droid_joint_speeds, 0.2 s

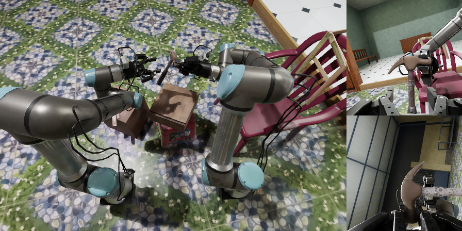R joints 80 -58 88 33 -24 23, 485 -12 644, -2 93 35, 12 35 -93, 23. L joints 74 -77 123 -214 -142 -156, 504 79 616, 34 -93 -14, -92 -31 -24, 62. Camera -114 32 1247, 47 -3 -88, -4 -100 1

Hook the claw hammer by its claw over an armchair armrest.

[-0.24, -0.14, 0.08, -0.28, -0.29, 0.24, 1.00, 0.00, -0.01, 0.00, 0.00, 0.00, 0.00, 0.30]
